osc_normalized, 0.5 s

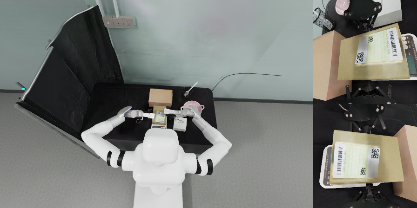R 459 -48 89, 22 60 -77, 96 0 27, 0. L 459 89 91, 37 -61 -70, -88 0 -47, 0. Camera -150 8 1377, 49 3 -87, 9 -100 1

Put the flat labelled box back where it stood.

[-0.081, 0.372, -0.008, 0.012, -0.010, 0.026, 1.00, -0.093, 0.374, -0.010, 0.003, -0.004, 0.042, 1.00]
